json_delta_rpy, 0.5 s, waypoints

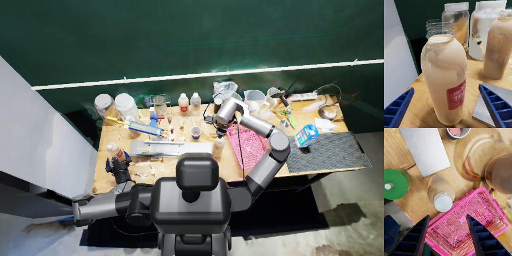R 406 -185 289, 14 1 -99, 91 -40 12, 55. L 339 484 129, 88 44 -19, 45 -89 0, 100. Camera -181 -18 1344, 51 1 -86, -1 -100 -2

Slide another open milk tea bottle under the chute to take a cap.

{"right": {"position": {"x": 0.1, "y": -0.1, "z": -0.1}, "grip": 0.55}, "left": {"position": {"x": 43.6, "y": 22.9, "z": -7.4}, "rotation": {"roll": 0.0, "pitch": -0.3, "yaw": 0.0}}}
